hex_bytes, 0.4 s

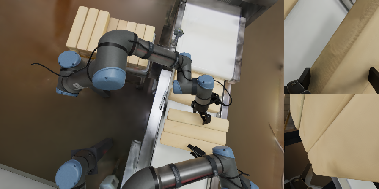R 328 827 -163, -56 70 45, 44 71 -56, 88. L 411 845 12, 23 79 -57, 29 -62 -73, 88. Camera 969, 6 98 19, 100 -6 0

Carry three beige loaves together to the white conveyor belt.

81F8F98B180080080001580C76890F800800800000
